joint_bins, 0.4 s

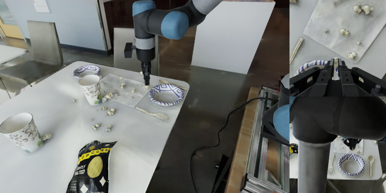R joints -190 -72 118 -136 -90 -45, 517 41 75, 0 0 -100, 57 -83 0, 8. Camera 173 535 457, 47 -64 -62, -83 -56 -4

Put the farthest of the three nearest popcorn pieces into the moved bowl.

110 94 178 113 128 95 0
